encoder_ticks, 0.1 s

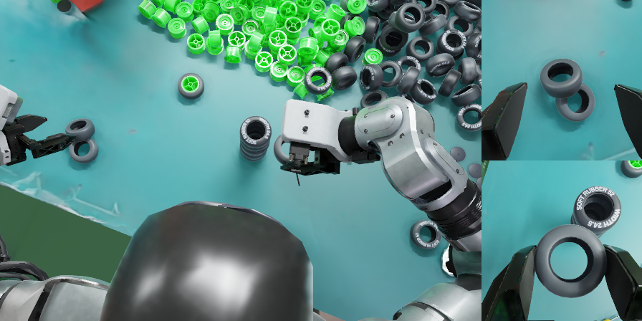R joints -66 -55 35 -22 30 55 68, 244 -42 164, -7 61 -79, 100 4 -5, 47. L joints 3 69 21 19 -40 37 -63, 226 342 78, 55 -45 -71, -34 -89 30, 71. Camera 96 2 722, 21 4 -98, 19 -98 0
1297,1420,2448,1792,2389,2671,2821,47,2078,2838,2292,2264,1595,2470,1332,71

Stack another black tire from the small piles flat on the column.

1258,1478,2477,1833,2371,2685,2806,37,2074,2814,2305,2200,1571,2568,1436,72
